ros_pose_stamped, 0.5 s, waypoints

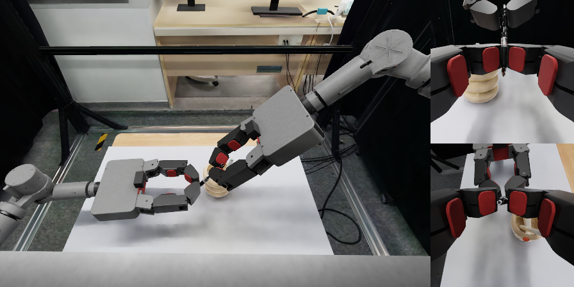R 445 10 188, -12 70 -71, 99 0 -16, 2. L 447 45 134, 9 -100 0, -100 -9 -1, 2. Base. Camera 136 1 671, 65 0 -76, 1 -100 0
right_pose: {position: {x: 0.4453, y: 0.0099, z: 0.1883}, orientation: {x: -0.674, y: -0.632, z: -0.210, w: 0.319}}
right_gripper: {position: 0.0023}
left_pose: {position: {x: 0.4466, y: 0.0449, z: 0.1344}, orientation: {x: 0.518, y: -0.480, z: 0.524, w: 0.475}}
left_gripper: {position: 0.0022}
base: {forward: 0.0000, left: 0.0000, turn_left: 0.000}

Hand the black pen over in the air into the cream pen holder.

right_pose: {position: {x: 0.4453, y: 0.0098, z: 0.1885}, orientation: {x: -0.674, y: -0.632, z: -0.211, w: 0.320}}
right_gripper: {position: 0.0000}
left_pose: {position: {x: 0.4475, y: 0.0546, z: 0.1364}, orientation: {x: 0.520, y: -0.479, z: 0.522, w: 0.477}}
left_gripper: {position: 0.0555}
base: {forward: -0.0001, left: 0.0000, turn_left: -0.001}
